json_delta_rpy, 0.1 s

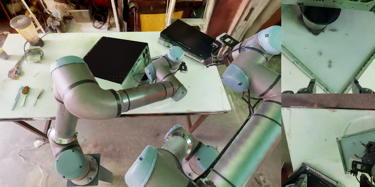R 373 -357 411, 47 3 -88, -3 100 2, 87. L 501 -189 129, 23 -4 -97, 85 -47 22, 62. Camera -107 9 995, 50 -2 -86, -3 -100 1

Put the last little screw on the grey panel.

{}
